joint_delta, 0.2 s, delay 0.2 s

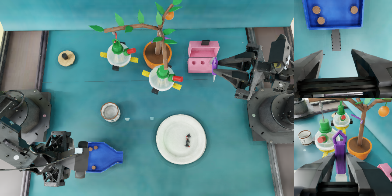R joints -28 -49 69 -64 -9 63, 104 -197 238, 31 91 -28, 94 -33 -4, 17. L joints -39 -15 49 7 48 -41, -145 254 90, -1 -17 -99, -100 3 0, 47. Camera -138 11 796, 26 0 -97, -1 -100 0

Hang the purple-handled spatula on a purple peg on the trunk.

R267663518596119277483 L500500500500500500499
